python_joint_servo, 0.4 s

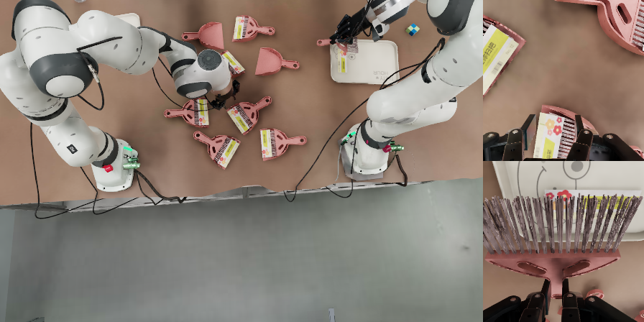R joints -4 5 3 -147 57 139 47, 431 -432 90, 3 55 -84, -100 9 2, 17. L joints -57 14 -12 -139 10 161 -117, 184 36 67, 6 -12 -99, 63 -77 13, 51. Camera -315 8 1161, 22 -1 -98, -7 -100 -1
right.servo_j([-0.068, 0.090, 0.060, -2.567, 0.989, 2.433, 0.825])
right.gripper.move(0.017)
left.servo_j([-0.993, 0.253, -0.209, -2.430, 0.179, 2.803, -2.042])
left.gripper.move(0.051)

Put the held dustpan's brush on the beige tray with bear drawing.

right.servo_j([-0.185, 0.050, -0.057, -2.618, 0.934, 2.318, 0.655])
right.gripper.move(0.000)
left.servo_j([-1.125, 0.284, -0.203, -2.384, 0.310, 2.805, -2.134])
